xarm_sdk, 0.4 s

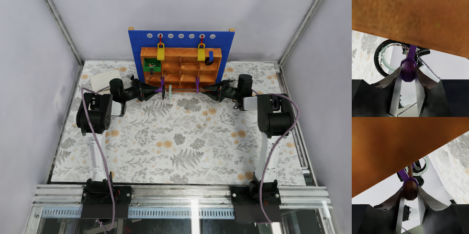R 473 -119 113, 47 85 -25, -49 1 -87, 21. L 472 122 115, 52 -84 -12, 23 1 97, 21. Camera -176 25 981, 50 0 -87, 0 -100 0
right.set_servo_cartesian([473.4, -119.0, 112.7, -106.0, 24.9, -35.7])
right.set_gripper_position(190)
left.set_servo_cartesian([471.8, 121.7, 115.1, 97.0, 11.4, 33.3])
left.set_gripper_position(192)

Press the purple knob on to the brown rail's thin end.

right.set_servo_cartesian([475.3, -122.5, 112.0, -106.2, 25.2, -36.5])
right.set_gripper_position(78)
left.set_servo_cartesian([474.9, 124.5, 112.9, 97.6, 11.3, 34.7])
left.set_gripper_position(82)
